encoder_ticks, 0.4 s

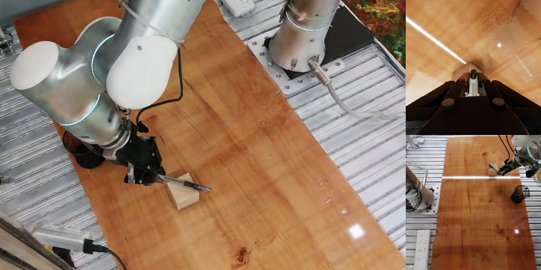R joints 12 -39 7 92 20 25 49, 537 185 70, -31 29 -90, -68 -73 0, 10. Camera 633 544 995, -23 -39 -89, -88 48 2
2185,1606,2123,3090,2273,2337,2610,10

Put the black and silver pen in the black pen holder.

2226,1697,2101,3152,2193,2385,2676,0
